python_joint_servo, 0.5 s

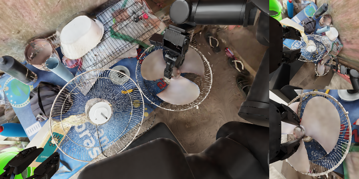R joints -113 -61 135 -92 -134 73 -30, 299 -395 71, -25 -7 -97, 26 -97 0, 65. L joints 58 81 96 -145 132 75 13, 262 202 314, 35 -48 -80, -75 -66 7, 39. Camera 157 -37 793, 24 -17 -95, -57 -82 1
right.servo_j([-1.979, -1.064, 2.352, -1.597, -2.335, 1.281, -0.525])
right.gripper.move(0.065)
left.servo_j([1.007, 1.409, 1.678, -2.538, 2.303, 1.300, 0.234])
left.gripper.move(0.039)

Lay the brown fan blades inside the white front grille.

right.servo_j([-1.960, -1.030, 2.398, -1.591, -2.286, 1.219, -0.457])
right.gripper.move(0.054)
left.gripper.move(0.040)
